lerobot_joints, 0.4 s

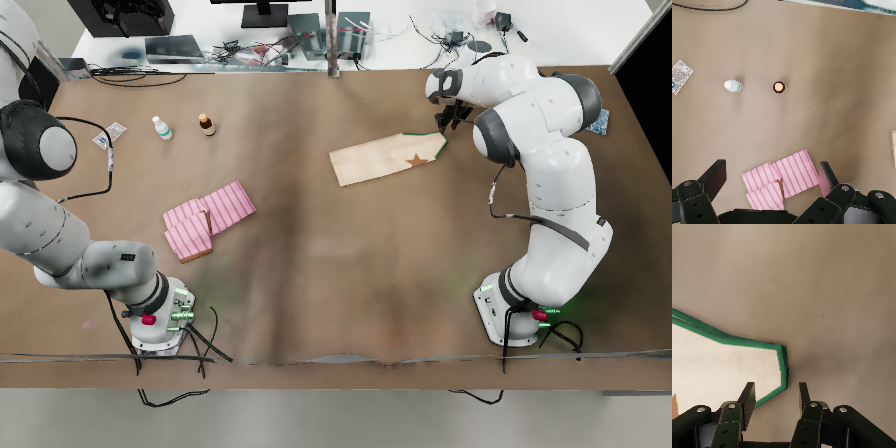R joints 45 35 -37 -111 29 137 -29, 612 -428 66, 1 -2 -100, 33 -94 2, 44. L joints 0 2 -6 -83 -1 89 -13, 574 470 500, 6 -3 -100, 11 -99 4, 88. Camera -267 -25 1099, 43 1 -90, -1 -100 -2
{"right_j1.pos": 45.0, "right_j2.pos": 35.3, "right_j3.pos": -37.3, "right_j4.pos": -110.9, "right_j5.pos": 29.1, "right_j6.pos": 137.1, "right_j7.pos": -29.4, "right_grip.pos": 49, "left_j1.pos": -0.4, "left_j2.pos": 2.2, "left_j3.pos": -5.5, "left_j4.pos": -83.3, "left_j5.pos": -1.4, "left_j6.pos": 89.0, "left_j7.pos": -12.5, "left_grip.pos": 100}

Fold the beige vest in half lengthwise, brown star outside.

{"right_j1.pos": 44.6, "right_j2.pos": 40.5, "right_j3.pos": -35.8, "right_j4.pos": -109.3, "right_j5.pos": 29.7, "right_j6.pos": 140.4, "right_j7.pos": -28.5, "right_grip.pos": 49, "left_j1.pos": -0.4, "left_j2.pos": 2.2, "left_j3.pos": -5.5, "left_j4.pos": -83.3, "left_j5.pos": -1.4, "left_j6.pos": 89.0, "left_j7.pos": -12.5, "left_grip.pos": 100}
